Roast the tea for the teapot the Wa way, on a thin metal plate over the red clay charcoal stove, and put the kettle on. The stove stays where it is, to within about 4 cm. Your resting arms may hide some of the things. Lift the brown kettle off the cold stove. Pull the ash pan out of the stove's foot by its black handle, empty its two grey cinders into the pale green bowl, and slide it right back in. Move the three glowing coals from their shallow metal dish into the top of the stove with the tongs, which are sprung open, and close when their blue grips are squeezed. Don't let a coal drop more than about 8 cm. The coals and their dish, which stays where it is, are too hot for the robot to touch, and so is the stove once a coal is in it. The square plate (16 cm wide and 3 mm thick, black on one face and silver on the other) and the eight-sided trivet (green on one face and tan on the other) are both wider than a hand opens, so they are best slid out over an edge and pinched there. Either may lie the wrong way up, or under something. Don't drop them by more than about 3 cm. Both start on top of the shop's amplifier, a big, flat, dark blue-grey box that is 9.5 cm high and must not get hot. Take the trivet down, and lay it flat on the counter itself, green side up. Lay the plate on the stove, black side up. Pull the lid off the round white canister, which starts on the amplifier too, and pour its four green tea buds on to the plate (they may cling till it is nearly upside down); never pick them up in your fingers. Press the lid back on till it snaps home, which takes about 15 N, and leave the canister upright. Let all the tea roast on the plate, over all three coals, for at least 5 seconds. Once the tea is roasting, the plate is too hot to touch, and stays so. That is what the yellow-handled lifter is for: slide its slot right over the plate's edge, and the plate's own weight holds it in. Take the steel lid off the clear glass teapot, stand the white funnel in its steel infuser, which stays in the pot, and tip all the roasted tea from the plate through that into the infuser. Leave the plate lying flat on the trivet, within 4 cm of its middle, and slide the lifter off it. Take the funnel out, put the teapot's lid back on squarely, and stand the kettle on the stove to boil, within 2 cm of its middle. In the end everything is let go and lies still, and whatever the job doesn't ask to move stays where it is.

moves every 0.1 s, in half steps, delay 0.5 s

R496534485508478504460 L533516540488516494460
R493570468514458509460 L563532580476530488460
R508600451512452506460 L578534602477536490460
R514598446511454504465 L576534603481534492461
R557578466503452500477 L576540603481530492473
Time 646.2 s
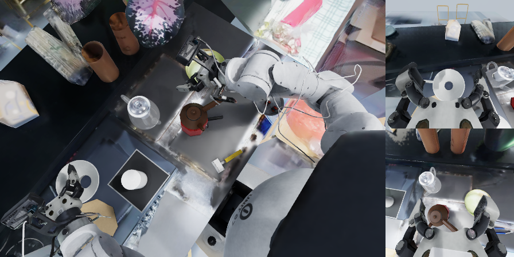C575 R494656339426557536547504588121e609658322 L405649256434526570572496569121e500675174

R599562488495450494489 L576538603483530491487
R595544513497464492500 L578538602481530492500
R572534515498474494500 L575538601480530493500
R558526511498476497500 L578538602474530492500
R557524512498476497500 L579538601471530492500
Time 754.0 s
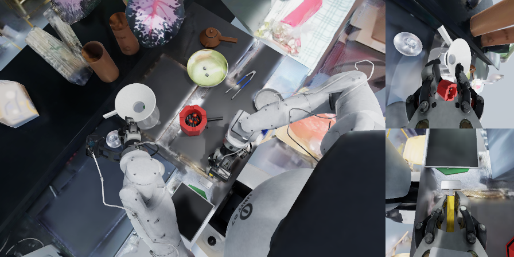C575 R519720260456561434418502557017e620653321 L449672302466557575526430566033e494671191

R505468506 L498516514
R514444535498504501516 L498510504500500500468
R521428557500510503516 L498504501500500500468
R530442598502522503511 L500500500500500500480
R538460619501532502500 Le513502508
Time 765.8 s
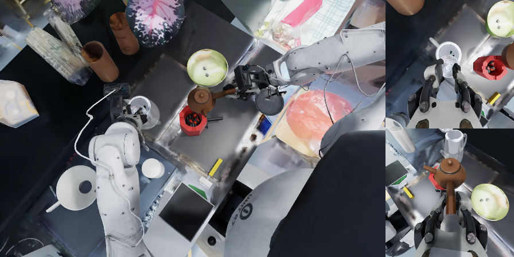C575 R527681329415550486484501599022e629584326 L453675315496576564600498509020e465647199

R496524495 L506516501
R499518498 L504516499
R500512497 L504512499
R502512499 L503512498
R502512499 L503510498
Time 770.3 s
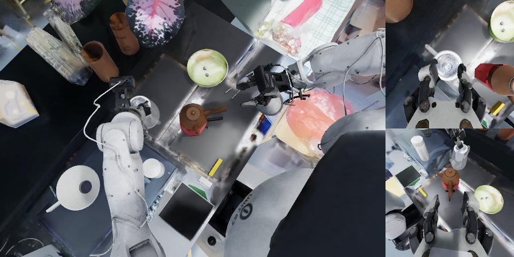C575 R536663321414549485484501599055e628562308 L453682322496577564600498508045e468646206

L492436433
L492452420
L492476433
L497486457
L500494480e485490477
L500496493e486488488
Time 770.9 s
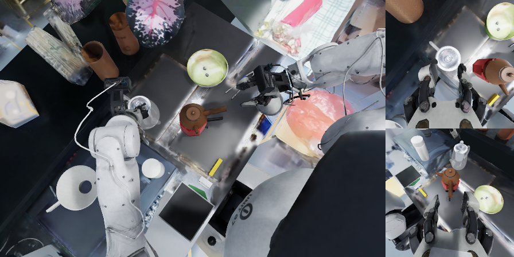C575 R536663321414549485484501599055e628562308 L453672315496577564600498509045e465645201

hold
hold
hold
hold
hold
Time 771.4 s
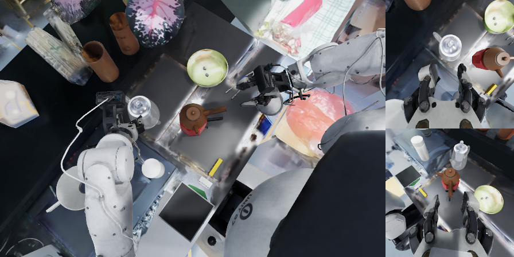C575 R536663321414549485484501599055e628562308 L452667304496577564600497509045e461646191

hold
hold
hold
hold
hold
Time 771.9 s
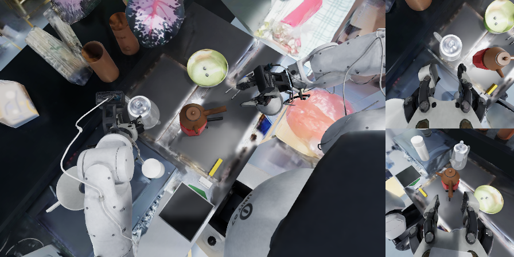C575 R536663321414549485484501599055e628562308 L452667304496577564600498509045e461645191

hold
hold
hold
hold
hold
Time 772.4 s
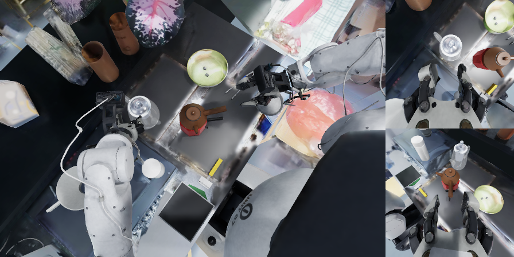C575 R536663321414549485484501599055e628562308 L452667303496577564600498509045e461645191

done
